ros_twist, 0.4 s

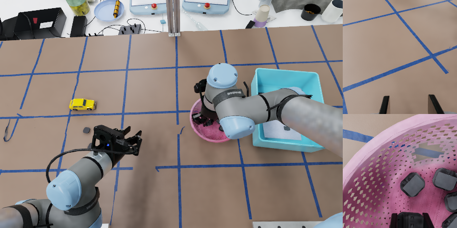R 475 -124 50, -1 1 -100, 21 -98 -1, 29. L 414 151 135, 70 -35 -62, -43 -90 4, 42. Camera 167 -10 806, 42 4 -91, -2 -100 -5

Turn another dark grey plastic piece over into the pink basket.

right_twist: {linear: {x: 0.000, y: 0.002, z: -0.011}, angular: {x: 0.00, y: 0.00, z: 0.00}}
right_gripper: {position: 0.000}
left_twist: {linear: {x: 0.001, y: 0.011, z: -0.003}, angular: {x: 0.01, y: 0.04, z: 0.01}}
left_gripper: {position: 0.042}
